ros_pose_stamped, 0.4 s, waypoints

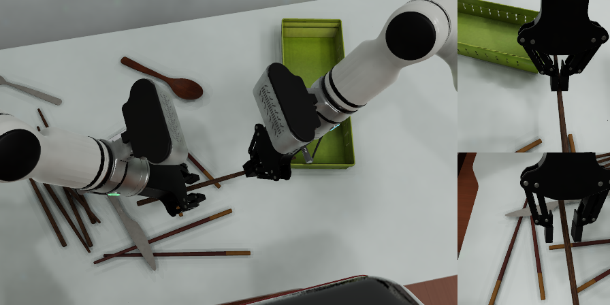R 344 -61 111, -3 50 -87, 100 6 0, 5. L 333 33 117, 3 -50 -87, -100 -7 0, 25. Camera 110 33 781, 37 -9 -92, -24 -97 0
right_pose: {position: {x: 0.3441, y: -0.0605, z: 0.1112}, orientation: {x: -0.662, y: -0.704, z: -0.178, w: 0.187}}
right_gripper: {position: 0.0046}
left_pose: {position: {x: 0.3329, y: 0.0326, z: 0.1171}, orientation: {x: 0.706, y: -0.659, z: 0.188, w: 0.179}}
left_gripper: {position: 0.0250}

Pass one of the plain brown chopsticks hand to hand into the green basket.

right_pose: {position: {x: 0.3525, y: -0.0778, z: 0.1085}, orientation: {x: -0.727, y: -0.636, z: -0.197, w: 0.169}}
right_gripper: {position: 0.0000}
left_pose: {position: {x: 0.3332, y: 0.0601, z: 0.1382}, orientation: {x: 0.773, y: -0.579, z: 0.206, w: 0.157}}
left_gripper: {position: 0.0213}
